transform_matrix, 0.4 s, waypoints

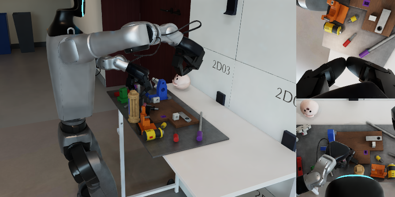R 331 -163 221, -23 -7 -97, 94 26 -24, 0, tips -13 83 122, -12 91 121, -50 44 58. L 249 40 85, -15 -20 -97, 78 -62 0, 15, tips 7 73 122, 10 95 128, 46 41 54. Camera -90 -920 514, 34 85 -40, 93 -37 1
right matrix: -0.273 0.935 -0.227 0.331 0.962 0.263 -0.071 -0.163 -0.007 -0.237 -0.971 0.221; gripper: 0.000; thumb: -0.013 0.083 0.122; index: -0.012 0.091 0.121; middle: -0.050 0.044 0.058
left matrix: 0.605 0.781 -0.155 0.249 0.756 -0.624 -0.196 0.040 -0.250 0.002 -0.968 0.085; gripper: 0.015; thumb: 0.007 0.073 0.122; index: 0.010 0.095 0.128; middle: 0.046 0.041 0.054

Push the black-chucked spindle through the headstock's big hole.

right matrix: -0.272 0.935 -0.226 0.331 0.962 0.263 -0.071 -0.163 -0.007 -0.237 -0.972 0.221; thumb: -0.013 0.084 0.121; index: -0.012 0.092 0.121
left matrix: 0.637 0.752 -0.167 0.317 0.729 -0.659 -0.186 0.018 -0.250 -0.003 -0.968 0.087; gripper: 0.000
